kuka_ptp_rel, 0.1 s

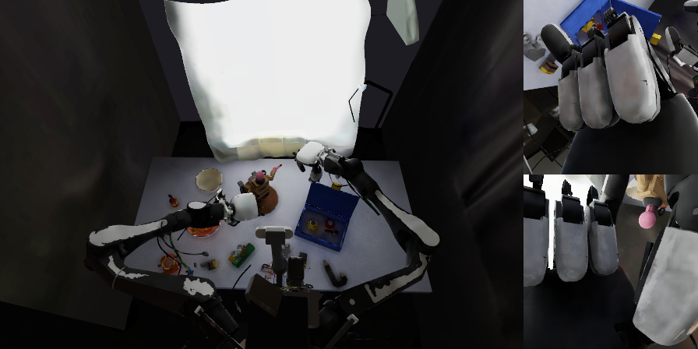R joints 2 -61 71 21 -24 -92, 497 -125 214, -25 35 -90, -83 -57 0, 34, tips 33 104 75, 35 45 80, 22 77 10, 38 76 -3, 52 74 -17. L joints 31 -39 38 70 -22 27, 341 108 153, -16 -13 -98, 35 -93 7, 34, tips 32 -97 74, 33 -38 77, 21 -71 12, 36 -70 -1, 51 -70 -13. Camera -127 9 1200, 53 3 -85, 4 -100 -2

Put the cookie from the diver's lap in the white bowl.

R: PTP_REL {A1 0.58, A2 2.55, A3 -1.39, A4 0.78, A5 -0.69, A6 -0.05}
R: GRIP(41.0)
L: PTP_REL {A1 -0.71, A2 -0.05, A3 0.55, A4 0.52, A5 0.71, A6 -3.12}
L: GRIP(37.8)
